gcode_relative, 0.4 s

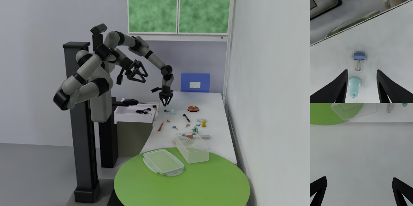R 279 -255 396, 79 1 -62, 1 100 4, 89. L 354 330 46, 0 0 -100, 41 91 0, 39. Camera 472 -1758 815, -9 94 -34, 100 9 0

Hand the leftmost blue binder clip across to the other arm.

T1 G91 G1 X0.0 Y0.0 Z0.0 A0.0 B0.0 C0.0 S88.8
T2 G91 G1 X-0.2 Y0.9 Z-7.7 A0.2 B-0.1 C-0.1 S39.4
